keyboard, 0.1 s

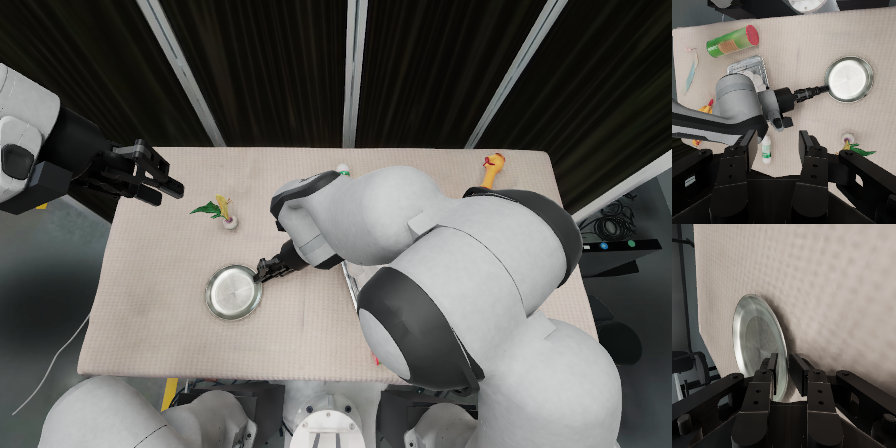R -176 871 222, -73 62 -28, 57 79 23, 14. L -245 453 238, 46 89 0, -89 46 -4, 38. Camera 893, 1 92 39, 100 -1 0

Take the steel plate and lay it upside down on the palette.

R> r1 x14
